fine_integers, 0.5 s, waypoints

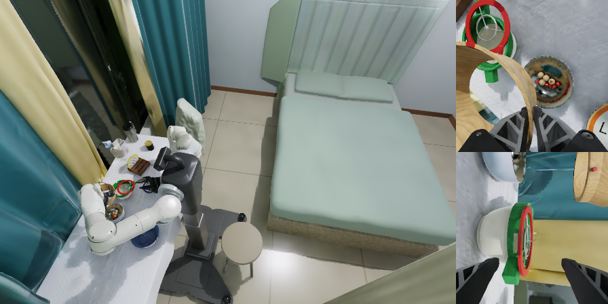R 363 -96 98, 96 25 -14, 14 3 99, 67. L 456 120 216, 19 -24 -95, -58 75 -31, 3. Camera -374 658 1519, 10 -62 -78, -99 -16 0
36280,-9613,9847,11757,15137,13173,6746,45616,12016,21596,-9748,28399,-4524,320

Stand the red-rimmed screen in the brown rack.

40210,-8695,8952,11646,15150,13211,4354,45625,12014,21601,-9737,28398,-4511,0
